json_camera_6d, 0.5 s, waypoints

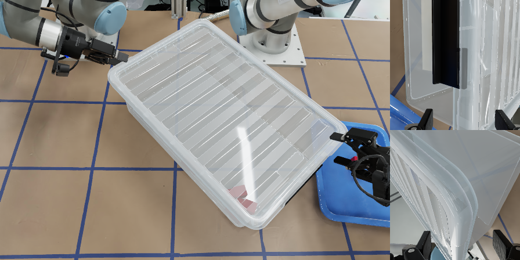R -209 -201 825, 86 23 45, -46 -2 89, 75. L 362 46 730, -57 -22 79, -37 -79 -48, 75. Camera 805, 6 -50 -87
{"right": {"position": [-0.209, -0.201, 0.825], "rotation": [-0.212, 0.974, -0.085, -0.459, -0.022, 0.888], "gripper": 0.075}, "left": {"position": [0.362, 0.046, 0.730], "rotation": [-0.737, 0.565, -0.372, -0.366, -0.795, -0.484], "gripper": 0.075}}

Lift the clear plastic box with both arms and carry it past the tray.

{"right": {"position": [-0.200, -0.187, 0.831], "rotation": [-0.212, 0.974, -0.085, -0.458, -0.022, 0.888], "gripper": 0.064}, "left": {"position": [0.355, 0.041, 0.738], "rotation": [-0.735, 0.567, -0.371, -0.369, -0.795, -0.482], "gripper": 0.064}}
